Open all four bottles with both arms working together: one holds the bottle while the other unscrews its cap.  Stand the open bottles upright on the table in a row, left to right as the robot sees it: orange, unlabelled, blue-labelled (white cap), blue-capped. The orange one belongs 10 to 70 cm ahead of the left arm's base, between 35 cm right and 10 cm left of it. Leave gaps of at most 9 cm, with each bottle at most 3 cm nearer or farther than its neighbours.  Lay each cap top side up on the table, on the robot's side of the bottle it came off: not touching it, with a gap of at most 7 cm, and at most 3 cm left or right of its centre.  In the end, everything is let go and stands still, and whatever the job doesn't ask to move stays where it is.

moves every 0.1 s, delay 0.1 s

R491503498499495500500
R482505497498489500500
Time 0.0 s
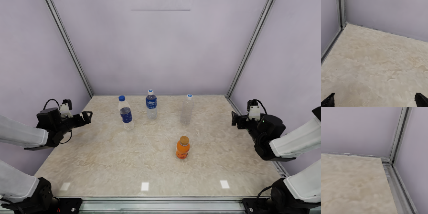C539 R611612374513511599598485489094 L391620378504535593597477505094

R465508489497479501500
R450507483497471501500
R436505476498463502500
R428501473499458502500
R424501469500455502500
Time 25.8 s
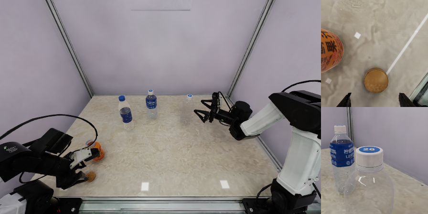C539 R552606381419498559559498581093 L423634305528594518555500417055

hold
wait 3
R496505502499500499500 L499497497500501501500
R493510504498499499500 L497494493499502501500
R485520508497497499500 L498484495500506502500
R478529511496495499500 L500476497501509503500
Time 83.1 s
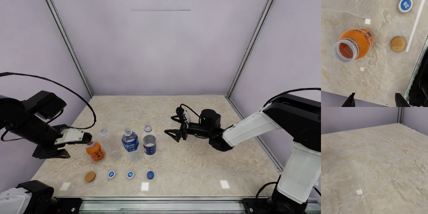C539 R510614354409517538539501592093 L415607315505599515516514402046

L496499498
L497499498
L497499498
L498499498
L498499498
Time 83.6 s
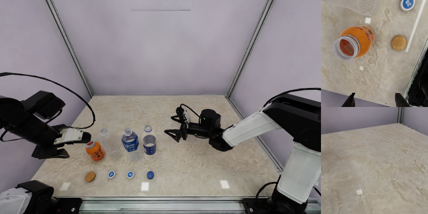C539 R510614354409517538539501592093 L414607315505599515518514403046

L499499498
hold
hold
hold
hold
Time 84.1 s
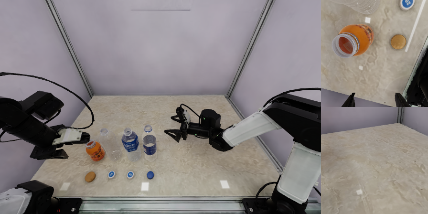C539 R510614354409517538539501592093 L414607314505599515518514403046

hold
hold
hold
hold
hold
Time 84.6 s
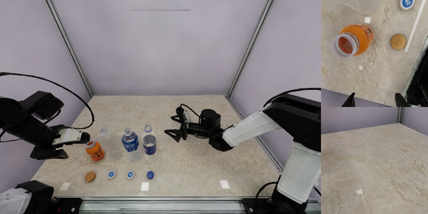C539 R510614354409517538539501592093 L414607314505599515518514403046

hold
hold
hold
hold
hold
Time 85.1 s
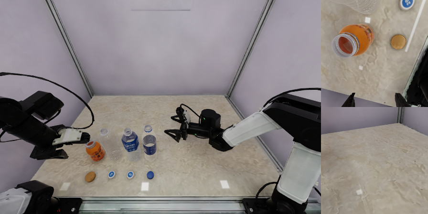C539 R510614354409517538539501592093 L414607314505599515518514403046

done
